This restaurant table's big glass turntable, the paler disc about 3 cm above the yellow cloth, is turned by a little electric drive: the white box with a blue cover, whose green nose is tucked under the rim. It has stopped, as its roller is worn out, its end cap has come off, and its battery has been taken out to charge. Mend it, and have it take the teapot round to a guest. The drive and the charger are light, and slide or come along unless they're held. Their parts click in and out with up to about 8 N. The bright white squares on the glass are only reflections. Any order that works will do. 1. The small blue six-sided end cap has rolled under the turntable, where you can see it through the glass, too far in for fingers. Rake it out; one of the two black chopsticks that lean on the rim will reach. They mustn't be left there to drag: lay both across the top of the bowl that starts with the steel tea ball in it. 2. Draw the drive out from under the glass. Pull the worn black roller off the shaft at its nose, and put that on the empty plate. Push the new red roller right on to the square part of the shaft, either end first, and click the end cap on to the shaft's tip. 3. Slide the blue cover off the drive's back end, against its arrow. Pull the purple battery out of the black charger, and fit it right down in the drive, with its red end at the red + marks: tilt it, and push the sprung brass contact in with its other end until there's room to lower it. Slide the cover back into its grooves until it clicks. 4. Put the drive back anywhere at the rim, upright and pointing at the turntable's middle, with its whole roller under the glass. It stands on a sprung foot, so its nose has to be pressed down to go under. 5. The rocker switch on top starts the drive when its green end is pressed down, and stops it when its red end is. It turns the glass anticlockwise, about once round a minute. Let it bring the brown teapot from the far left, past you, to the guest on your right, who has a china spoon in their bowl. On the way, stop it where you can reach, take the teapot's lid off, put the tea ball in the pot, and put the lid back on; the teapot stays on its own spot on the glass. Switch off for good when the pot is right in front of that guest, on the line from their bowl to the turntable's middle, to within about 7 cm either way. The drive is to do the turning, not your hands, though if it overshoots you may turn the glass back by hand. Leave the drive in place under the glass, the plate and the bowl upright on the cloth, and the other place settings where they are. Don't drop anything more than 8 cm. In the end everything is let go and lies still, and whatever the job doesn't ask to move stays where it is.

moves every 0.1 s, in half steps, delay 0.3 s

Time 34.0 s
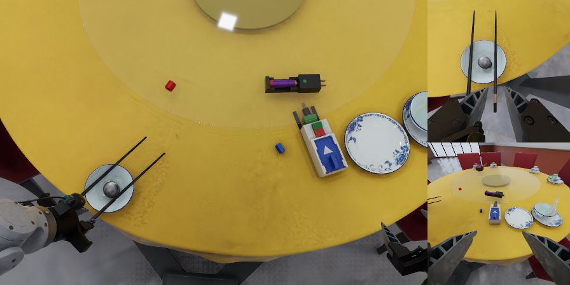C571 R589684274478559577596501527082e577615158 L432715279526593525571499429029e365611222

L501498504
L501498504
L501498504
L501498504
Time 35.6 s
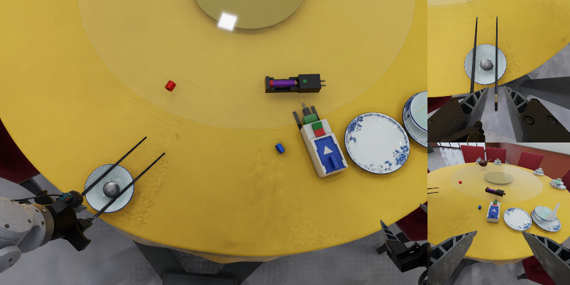C571 R590687277478562575593490535082e581615162 L432712280526593526571500430029e365611220

R492524556506454459500e552498566
R484522561508448456500e551496574
R479522564510444456500e550494582
R469522567512440456500e547492588
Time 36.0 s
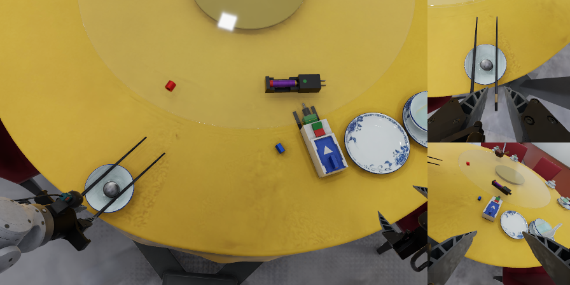C571 R591691285476566571575466556082e590614172 L432712280526593526571500430029e365611220

R460524564510434454500e541492595
R452524561510430456500e536492602
R448522560510426458500e529490607
R445526552508424456500e521488610
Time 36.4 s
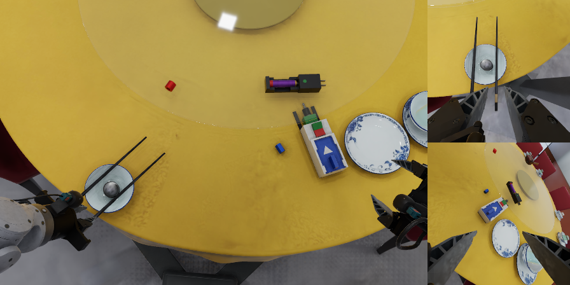C571 R586696297470570565532443575082e599613187 L432712280526593526571500430029e365611220

R444528548508422458500e513486611
R442534536505422461500e505488610
R449540525500424460500e497488607
R458526530500424460500e489482607
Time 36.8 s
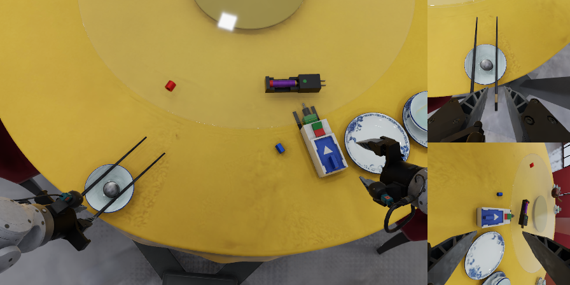C571 R577701307462576553472436572082e604611208 L432712280526593526571500430029e365611220

R466522531501428462500e482482603
R475524524499432462500e477484596
R483522521495436462500e472486589
R489516524495440464500e469486581
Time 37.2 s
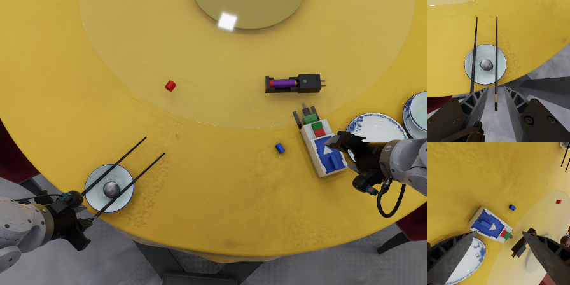C571 R568708312463587532423452542082e603608228 L432712280526593526571500430029e365611220

R493514525495446466500e466488573
R499510522496454468500e466488563
R501504522496460472500e469488555
R503500522497466476500e472490544
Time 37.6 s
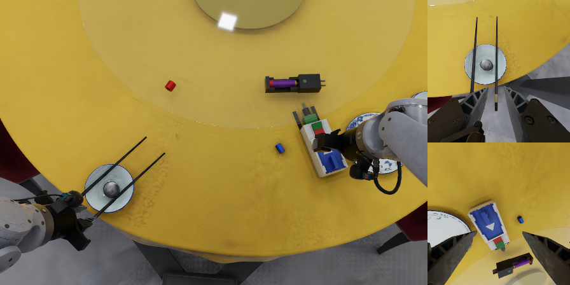C571 R567713316477596515403476503082e598606244 L432712280526593526571500430029e365611220

R503498522497474480500e477492536
R502498516498482486500e481494525
R501500510499490492500e490496516
R503500504e495498507
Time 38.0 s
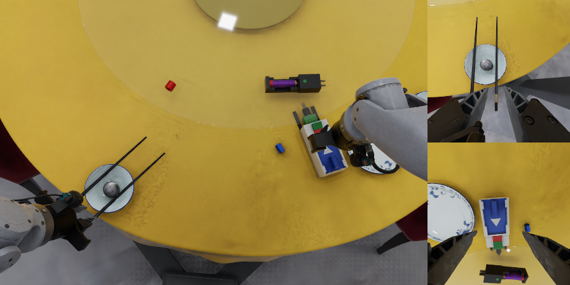C571 R568714319493599508403495477082e593604254 L432712280526593526571500430029e365611220

hold
hold
hold
hold
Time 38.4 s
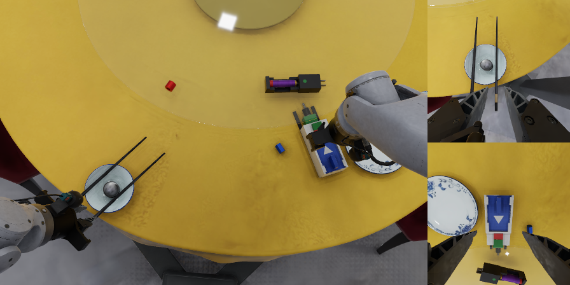C571 R568714321497600507404499471082e590604258 L432712280526593526571500430029e365611220

R502534502e492516513
R506602499500502498500e474552534
R506626487e469566537
R501580480e481542521
R499524490
hold
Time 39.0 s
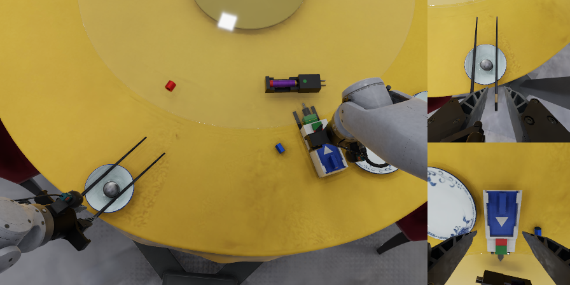C571 R569724322498600509404500472082e588608261 L432712280526593526571500430029e365611220

hold
hold
R500500500500500500468
R500500500500500500468
R500500500500500500481
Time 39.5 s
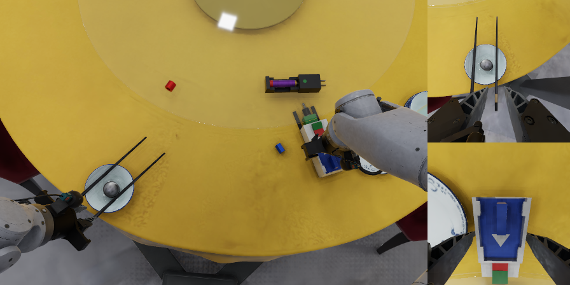C571 R569731321498600507404500472082e586612263 L432712280526593526571500430029e365611220

R500500500500500500489
R500500500500500500489
R500500500500500500489
R503498492498500498490
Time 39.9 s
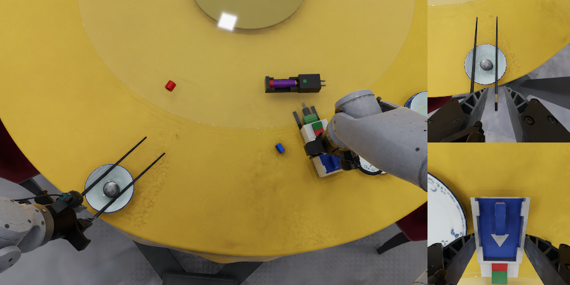C571 R569731321498600507404500472062e586612263 L432712280526593526571500430029e365611220

R506494483496500499490
R508494473
R512496468
R512498470
R512500470e511486488
R510500470e511484488
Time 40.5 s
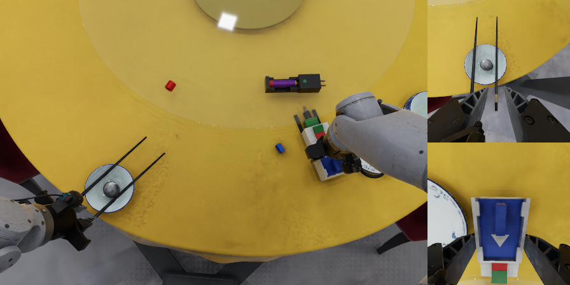C571 R569730317499600505404500472062e587611261 L432712280526593526571500430029e365611220

R510498470
R510498472
R510498472
R510500470
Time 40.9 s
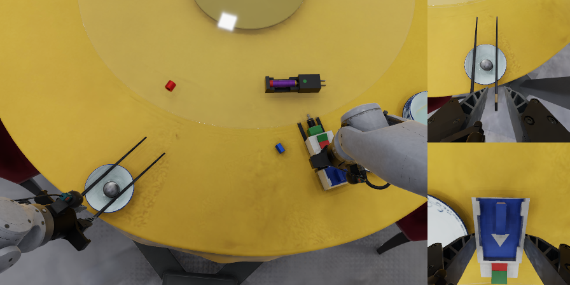C571 R571730312499600505404500472062e590609258 L432712280526593526571500430029e365611220

R507500479
R506492485
R504486485
R505478489502500500490
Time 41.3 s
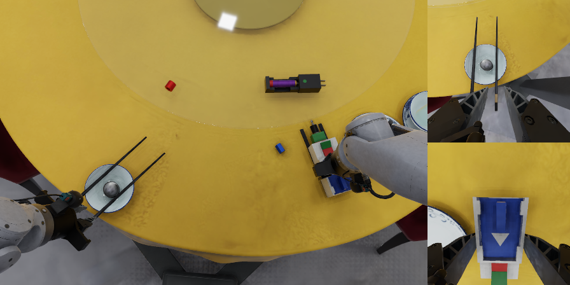C571 R573730307499600506404500472062e592608255 L432712280526593526571500430029e365611220

R502470500508500503490
R500470502508500503490
R500470500508502503490
R500468502510502503490
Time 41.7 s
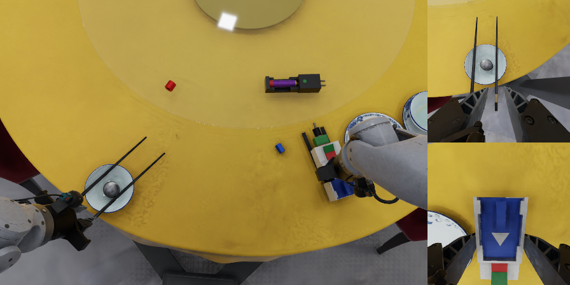C571 R573727305499600506404500472062e595606251 L432712280526593526571500430029e365611220

R502468502510500503490
R500480502506500503490
R498492502e500490498
Re497492506
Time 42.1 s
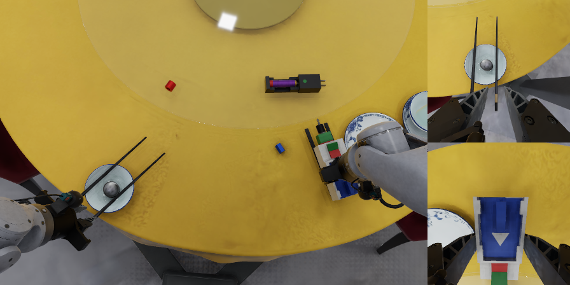C571 R574721305497599512404501472062e598604246 L432712280526593526571500430029e365611220

R499496504
R497496505
R498496502
hold
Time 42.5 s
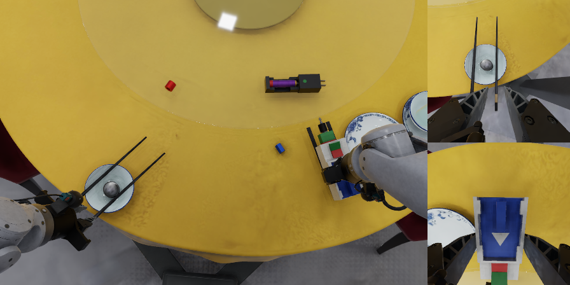C571 R574720304496599514404500472062e598603244 L432712280526593526571500430029e365611220

hold
hold
hold
R496500501e498500502
R487500506501502504490e497500506
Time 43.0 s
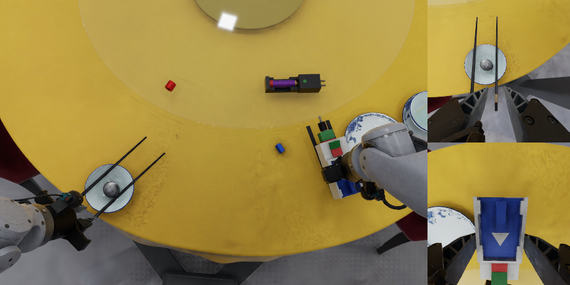C571 R574720305496599514404500472062e598603244 L432712280526593526571500430029e365611220

R473498512503504508490e495498511
R462496519504508512490e494498513
R451494523504510514490e490498517
R442490530506510515490e489496522
R432488534507512519490e487496524
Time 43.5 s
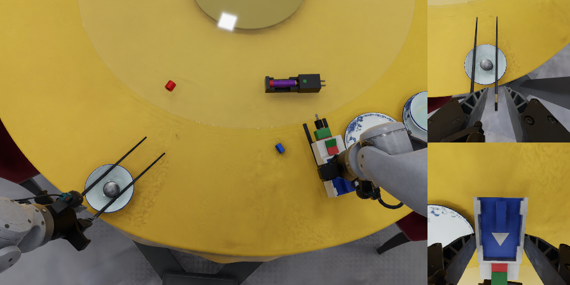C571 R570719306492599515403496475062e598603245 L432712280526593526571500430029e365611220

R422486535507516521490e485496526
R416484538507520523490e482496531
R414482538507522523490e480496533
R415480540505522523490e478496533
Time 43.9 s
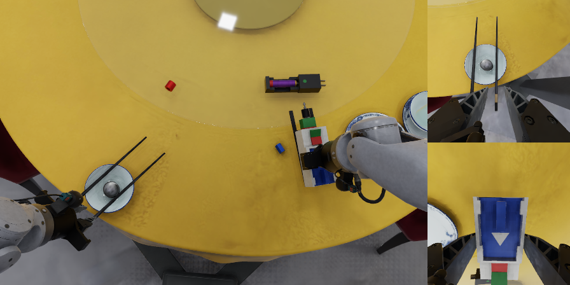C571 R557717312481596521403484484062e596602249 L432712280526593526571500430029e365611220

R413480540503526524490e475496536
R415480540503530524490e473496538
R418482536501530522490e471496536
R422484531499532520490e469498537
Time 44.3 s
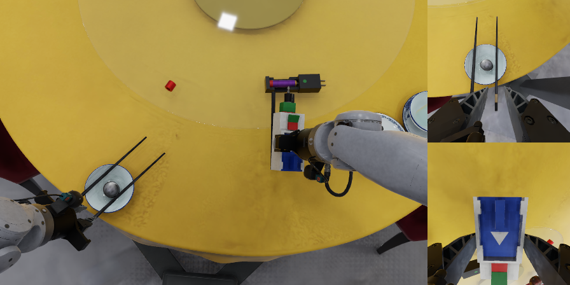C571 R540713320469590529406467501062e592601255 L432712280526593526571500430029e365611220

R427486528497536519490e467498537
R432492522494536515490e465498537
R439498512490536514490e463500537
R442502506488538512490e461500536
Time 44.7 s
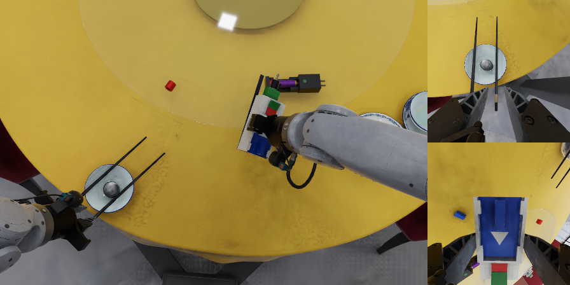C571 R525709328463585539415452524062e586600262 L432712280526593526571500430029e365611220

R451508497487538508490e460500534
R454514486484536504490e460502532
R460518475480536503490e458502532
R465520468478536501490e458502530
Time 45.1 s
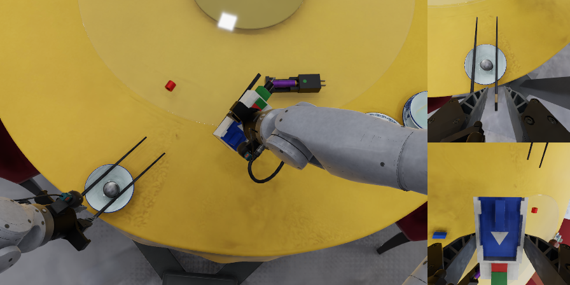C571 R514708331468584543432448551062e579600269 L432712280526593526571500430029e365611220

R470522460477534497490e459502528
R473524451477530493490e459504526
R476524441477528491490e461504524
R481522436475526491490e462504519
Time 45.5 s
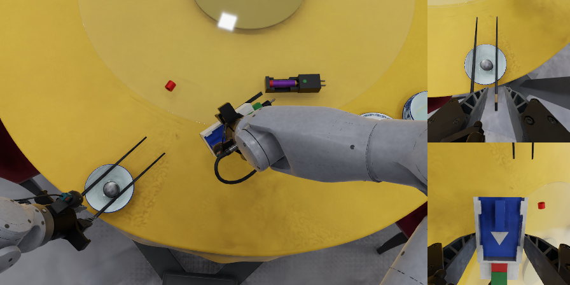C571 R508712327478590538451456575062e572600274 L432712280526593526571500430029e365611220

R483518434475524491490e464502517
R487514435476522489490e466504515
R487512433478518489490e468504515
R489510435478514489490e471504512
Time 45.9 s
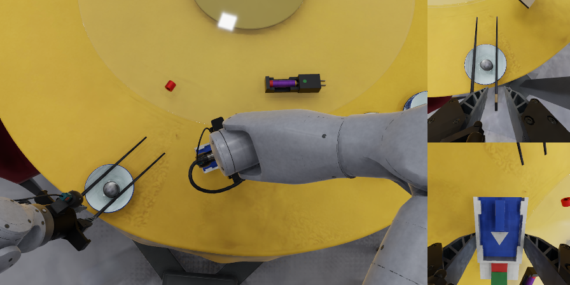C571 R505716315491596525468473591062e564601279 L432712280526593526571500430029e365611220

R490506443483512490490e475504510
R493504450485512492490e479504507
R494502458487508494490e483502506
R496502470491504495490e486502504
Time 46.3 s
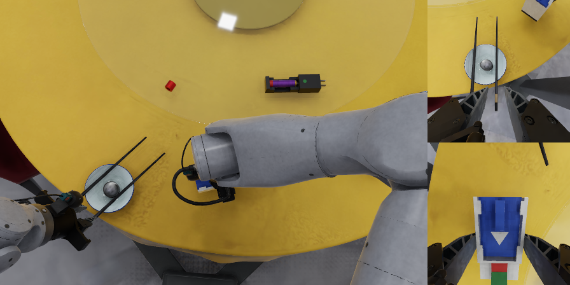C571 R504718302502599510480490597062e559601281 L432712280526593526571500430029e365611220

R495500480494502497490e490502503
R497500490e496502503
R497502494
hold
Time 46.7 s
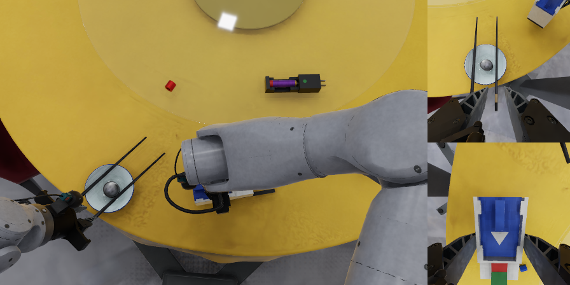C571 R503719295506600503485498599062e556601282 L432712280526593526571500430029e365611220

hold
hold
hold
R500522500e492516503
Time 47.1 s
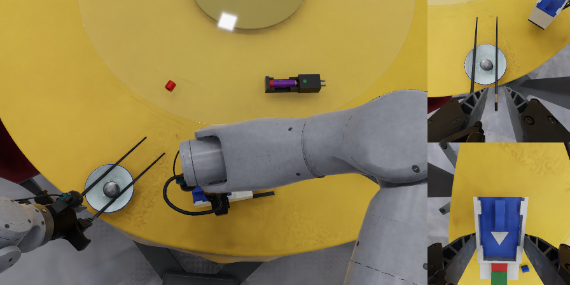C571 R503719294507600501485500599062e555602282 L432712280526593526571500430029e365611220

R500562500e483544508
R500574498e479554509
R501546492e486534504
R499514496
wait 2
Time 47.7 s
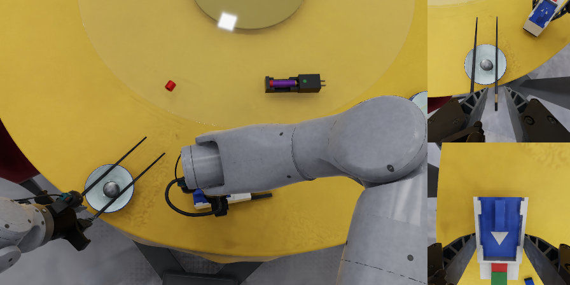C571 R503728295507600501485500599062e553608283 L432712280526593526571500430029e365611220

hold
R500500500500500500517
R500500500500500500517
R500500500500500500513
hold
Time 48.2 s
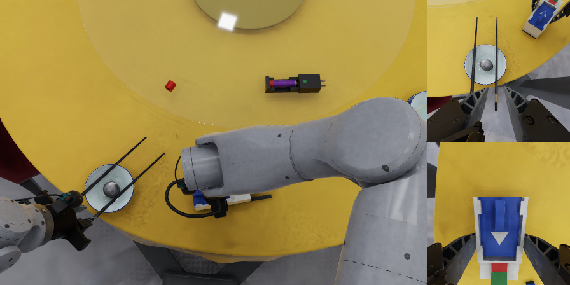C571 R503729294507600501485500599064e552609284 L432712280526593526571500430029e365611220

hold
hold
hold
R510500501496500515500
